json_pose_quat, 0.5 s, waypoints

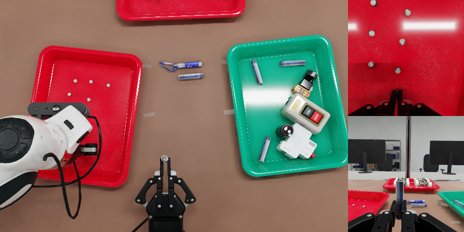R 308 15 109, 100 -1 -1, -1 -100 0, 12. L 343 233 18, 0 0 -100, -1 -100 0, 8. Camera 307 -18 865, 14 2 -99, -2 -100 -2
{"right": {"position": [0.308, 0.015, 0.109], "rotation": [0.004, 0.711, -0.001, 0.703], "gripper": 0.012}, "left": {"position": [0.343, 0.233, 0.018], "rotation": [0.000, 1.000, -0.007, 0.000], "gripper": 0.008}}

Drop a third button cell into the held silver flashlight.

{"right": {"rotation": [0.004, 0.711, -0.002, 0.704], "gripper": 0.000}, "left": {"position": [0.339, 0.210, 0.080], "rotation": [0.003, 1.000, -0.007, 0.000], "gripper": 0.002}}
